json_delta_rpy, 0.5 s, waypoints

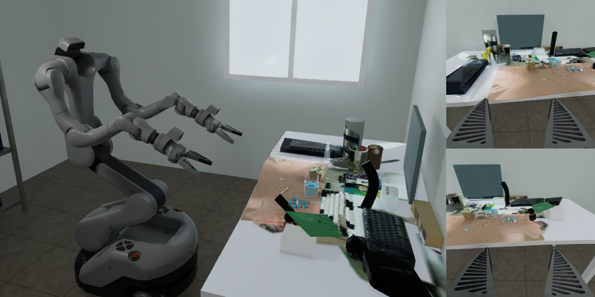R 517 -226 143, 90 0 -43, 0 -100 -1, 119. L 514 220 139, 90 -2 -43, -3 -100 -1, 119. Base. Camera 1127 -1684 809, -32 88 -34, 94 34 0

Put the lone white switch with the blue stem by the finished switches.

{"right": {"position": {"x": -0.1, "y": 0.0, "z": -0.4}}, "left": {"position": {"x": 0.0, "y": 0.0, "z": -0.3}}, "base": {"forward": 16.2, "left": -7.3, "turn_left": 0.0}}
